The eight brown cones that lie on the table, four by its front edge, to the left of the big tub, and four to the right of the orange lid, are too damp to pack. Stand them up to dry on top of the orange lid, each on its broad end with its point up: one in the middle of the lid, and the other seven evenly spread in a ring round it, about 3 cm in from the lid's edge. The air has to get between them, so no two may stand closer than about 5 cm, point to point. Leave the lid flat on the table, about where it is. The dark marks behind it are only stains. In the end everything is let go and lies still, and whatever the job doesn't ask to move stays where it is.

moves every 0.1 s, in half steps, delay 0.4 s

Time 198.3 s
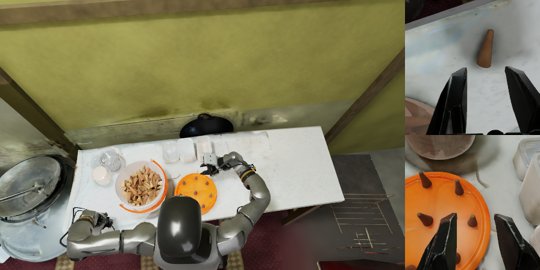C559 R498743353423564497497501600031e552701313 L397766300501599510401500513030e409683271

L499508510500500500506
L498518520500500500506
L497524518
L497526512
L496526505
L498524506
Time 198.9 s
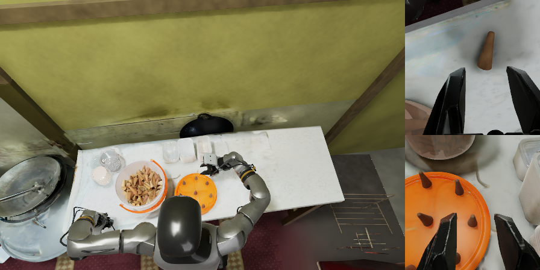C559 R498743353423564497497501600031e552701313 L397767300501600509401500514034e409684272

L497518503
L497514503
L497510503502498501495
L499508504502498501495
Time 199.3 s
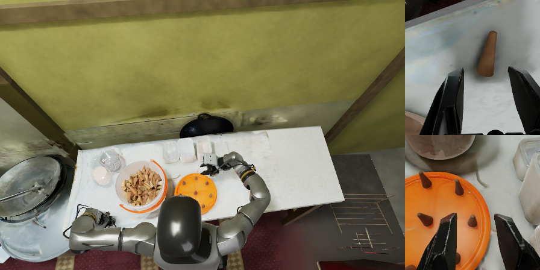C559 R498743353423564497497501600031e552701313 L397772302501600509401500514036e408687277

L499504502502498501495
L499502502500500500495
L498500501500500500495
L498500499500500500495
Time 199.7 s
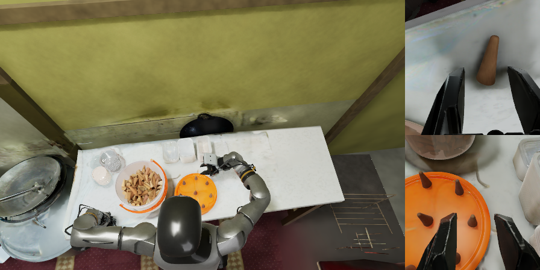C559 R498743353423564497497501600031e552701313 L397774303501600509401500514033e408688278

L499500502500498500495
L500500500500498500495
L500500500500500500495
L499500502500500500495
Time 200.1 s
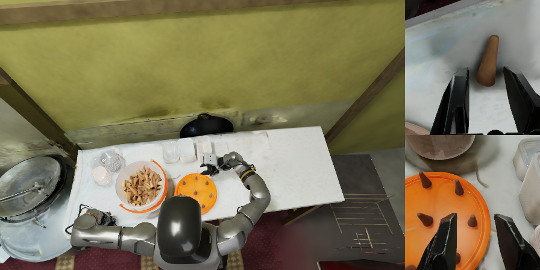C559 R498743353423564497497501600031e552701313 L397775303501600510401499514027e408688279

L499500502500500500495
L499500502500500500495
L500500500500500500495
L500500500500500500495
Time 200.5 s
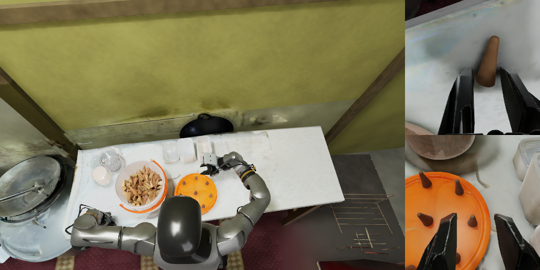C559 R498743353423564497497501600031e552701313 L397775303501600509401499513020e408689279

L500500500500500500495
L500500500500500500495
L500500500500500500495
L500470513500500500508
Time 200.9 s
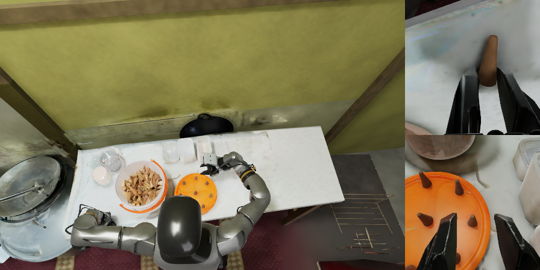C559 R498743353423564497497501600031e552701313 L396775303500600509401499513015e408689279

L501440525
L502418534504502493500
L504414535505502489500
L501412538510502486500
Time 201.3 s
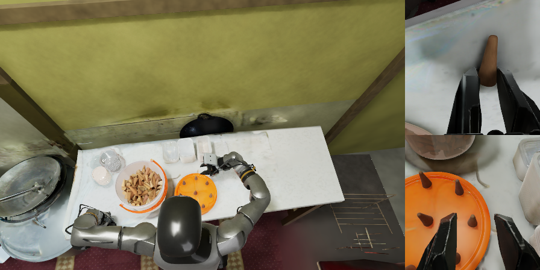C559 R498743353423564497497501600031e552701313 L396775303500600509401499513014e408689279

L500410542510502486500
L497408545512502487500
L495406546512500489500
L495404538514500489500
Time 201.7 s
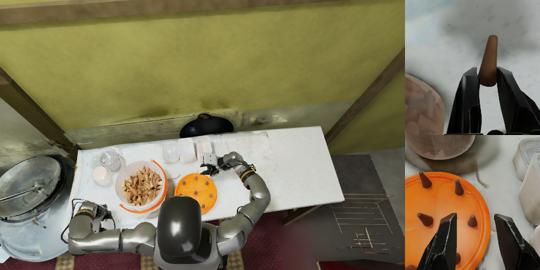C559 R498743353423564497497501600031e552701313 L397761309506599513401504512014e409684274

L497400539516500488500
L501390552524504488500
L501382561528504490500
L503378561530506490500
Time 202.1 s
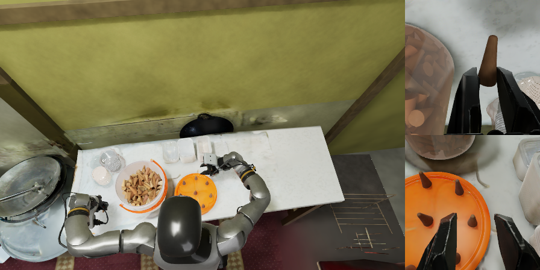C559 R498743353423564497497501600031e552701313 L397746314515598516402513512014e410682273

L504380557529506488500
L501414544523506494500
L502448530517504499500
L503472518512504501500
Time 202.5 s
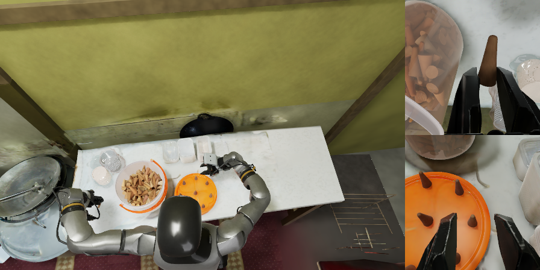C559 R498743353423564497497501600031e552701313 L396733317524595520403523510014e411677275

L500484508505502504500
L499490504
L499492504
L499494504
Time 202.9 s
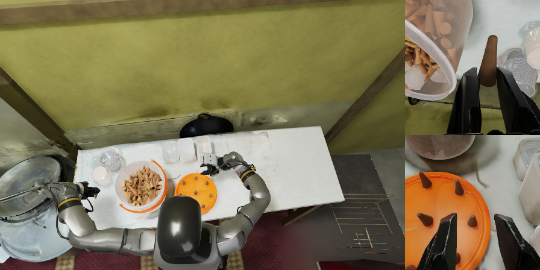C559 R498743353423564497497501600031e552701313 L397721323529591529405527513014e413674278

L499496502
hold
hold
hold
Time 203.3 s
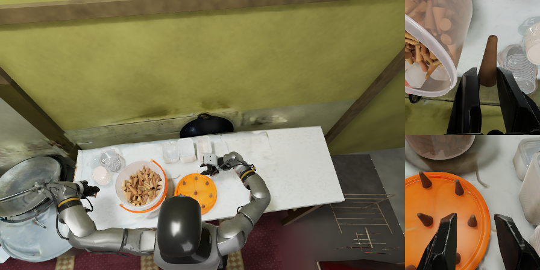C559 R498743353423564497497501600031e552701313 L397720323529591530404525514014e414674278

hold
hold
hold
hold
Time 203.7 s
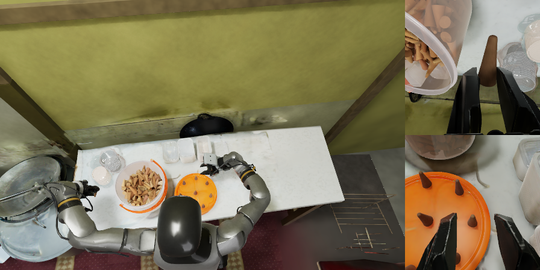C559 R498743353423564497497501600031e552701313 L396720323528591530404525514014e414673277

L501500502e500500500
L506500508504502499500e500502500
L512500516509504497500e498502499
L520502523512504493500e497504497
L525504528515506490500e496508499
L533504537520506487500e494510498
L539502545525508485500e492512498
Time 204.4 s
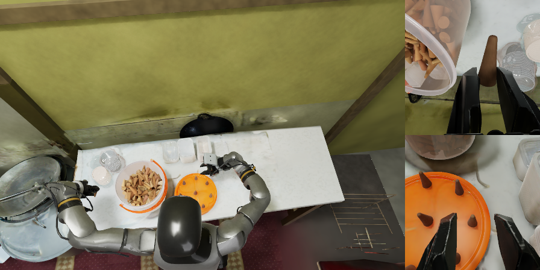C559 R498743353423564497497501600031e552701313 L397719324528591531404524515014e414673277

L547496552528506481500e492512498
L554492556532506478500e492514498
L562482560534504477500e492514498
L565476563535502473500e492516500
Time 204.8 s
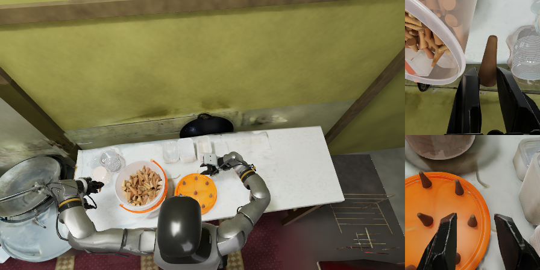C559 R498743353423564497497501600031e552701313 L401719330533586540406526521014e413674277

L569468564536500469500e492516500
L571458565537496465500e491518502
L574444566539494461500e491518502
L572444559533490458500e493518504
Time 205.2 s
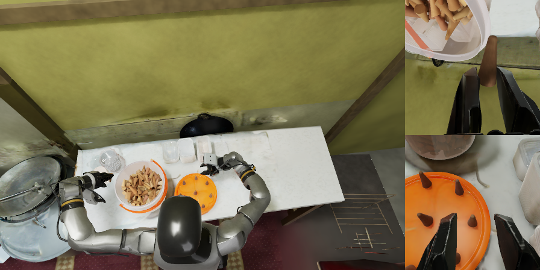C559 R498743353423564497497501600031e552701313 L410717339543573554410531529014e412676276

L570440554528488454500e492518506
L566432551524486449500e492520506
L562434543516484446500e493520508
L558434538512484445500e495518509
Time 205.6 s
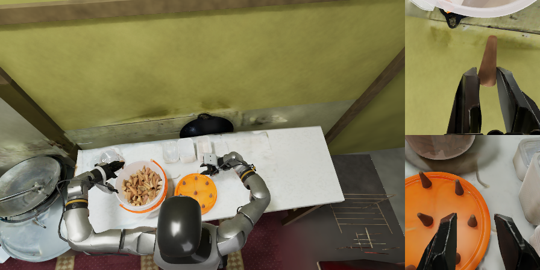C559 R498743353423564497497501600031e552701313 L421710350552550569415541534014e411679276

L555438531504486443500e495518511
L553448526497486441500e494520513
L553454520488488440500e496518513
L554456514484492443500e498516514
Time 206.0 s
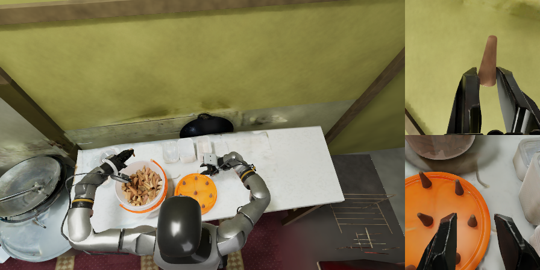C559 R498743353423564497497501600031e552701313 L431700359555526580425558533014e409682277

L556468508477496445500e497514516
L558488501467500449500e499512516
L562506493460504453500e499512516
L569510485457510456500e499512518
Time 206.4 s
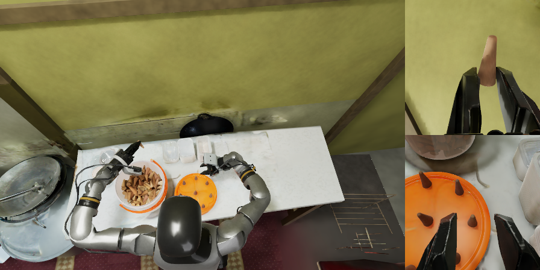C559 R498743353423564497497501600031e552701313 L439692364552511585445580523014e409685279

L574514476453514461500e501512519
L576516468452518465500e501510519
L578518461453522469500e501508517
L578520454455524474500e503506518
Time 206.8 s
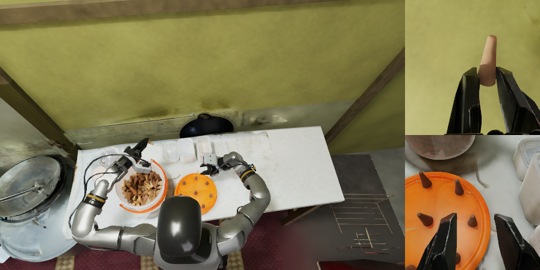C559 R498743353423564497497501600031e552701313 L448691364554513583470595505014e409687282

L574520449456524481500e501506517
L570520446457526483500e502506515
L565514444462526487500e502506515
L558512446468524488500e502504513
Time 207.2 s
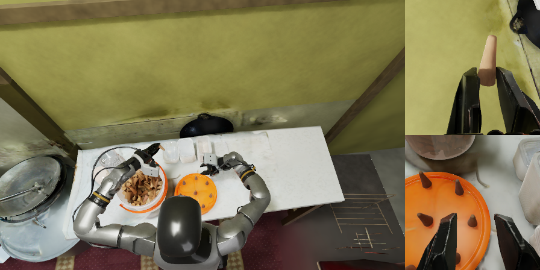C559 R498743353423564497497501600031e552701313 L460694359564525573487597479014e409688285

L548510450471522491500e502504513
L540504456477520493500e503504511
L533500466483516495500e501504511
L524496476491512495500e502502509
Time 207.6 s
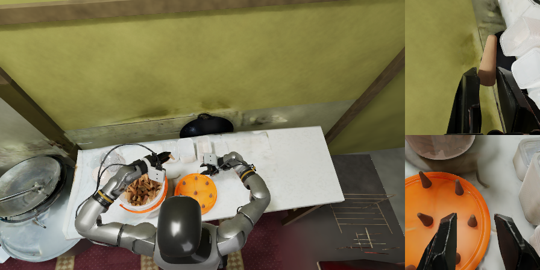C559 R498743353423564497497501600031e552701313 L470699351574536556491589456014e409689287

L517492486497508495500e500502506
L513494491499506496500
L511494493501506496500
L511494493
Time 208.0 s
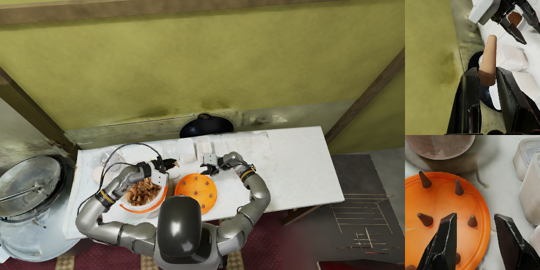C559 R498743353423564497497501600031e552701313 L475701345580541545488583445014e409689288

L510494495
L509494497
L507494496
L505494497
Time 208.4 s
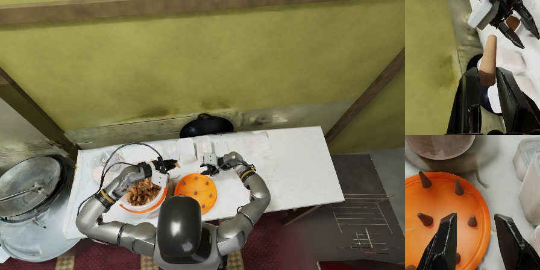C559 R498743353423564497497501600031e552701313 L476701344580541543488582444014e409689288

L502496499
hold
hold
hold
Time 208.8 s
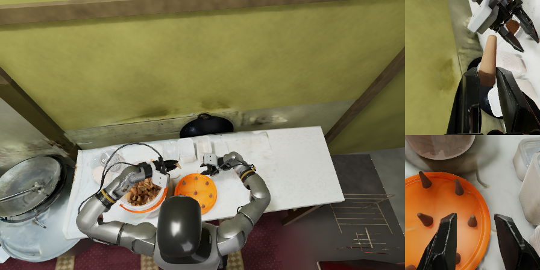C559 R498743353423564497497501600031e552701313 L477701343581540542488582445014e409690289

hold
R499498504506500500500e502500499
R497486512520498502500e508496494
R494468519541496504500e516492488
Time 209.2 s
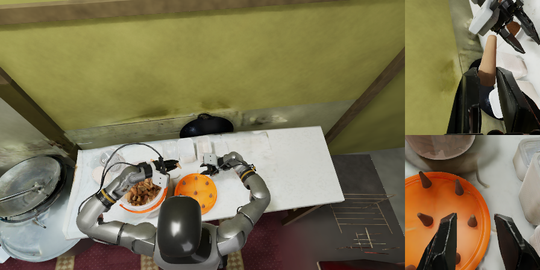C559 R498743353423564497497501600031e552701313 L477700343582539542488583445014e409690289

R491446522560494507500e525488480
R482422518576490512500e531486474
R472398504587484517500e532484470
R461378482591478523500e531482467
R455366455592472527500e529480465
R453368428585466529500e527478466
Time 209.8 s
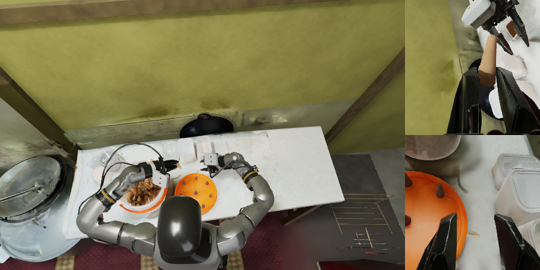C559 R497736356421561512496475597031e555699310 L477700343582539542488583445014e409690289

R454382407575462528500e522480469
R462404401559462526500e517482472
R472430410544468521500e513486479
R484458435527478514500e508492486
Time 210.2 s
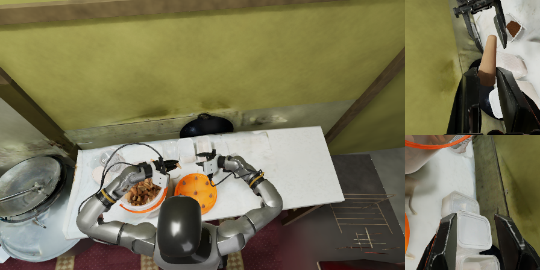C559 R492716354412537530492428569031e561695304 L477700343582539542488583445014e409690289

R491484466513488506500e504498493
R497498489
R501502498
hold
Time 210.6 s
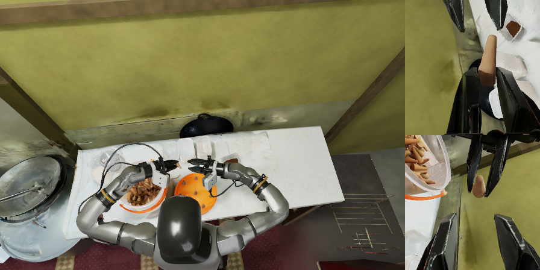C559 R486699339403515520494408538031e564692300 L477700343582539542488583445014e409690289

hold
hold
R493502502
R486502504
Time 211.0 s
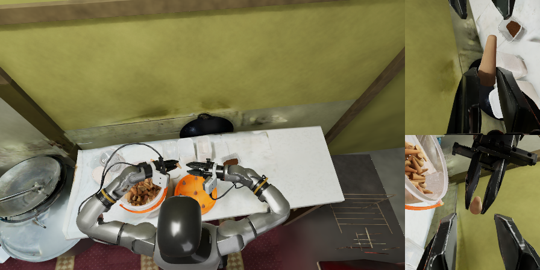C559 R485698336402513517493406533031e564691299 L477700343582539542488583445014e409690289

R485502508
R486502506
R488504505
R491504503
R491504502497500497495
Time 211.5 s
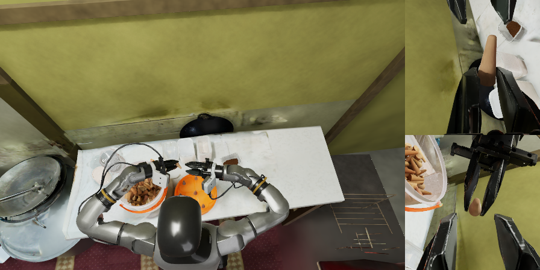C559 R484697337402512517494406534031e564692300 L477700343582539542488583445014e409690289

R489506501497500497495
R489506501498500499495
R489504501
R491502502
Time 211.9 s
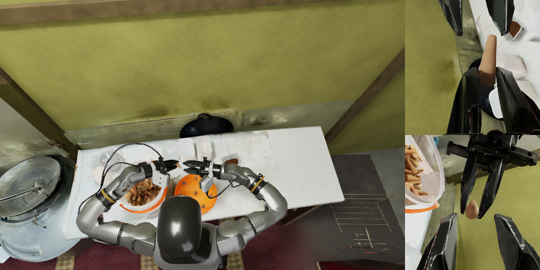C559 R482697338402512518495406533031e563692301 L477700343582539542488583445014e409690289

R489504501
R490504499
R490504499
R490502499
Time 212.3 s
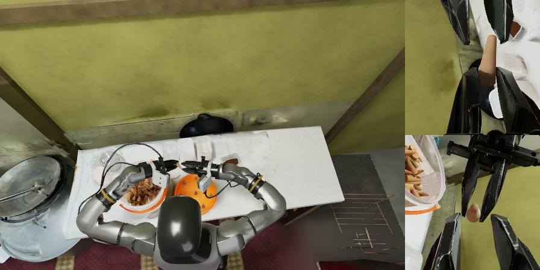C559 R480698338402512518494406534025e562693303 L477700343582539542488583445014e409690289

R489502501
R489502501
R491504502
R494504500
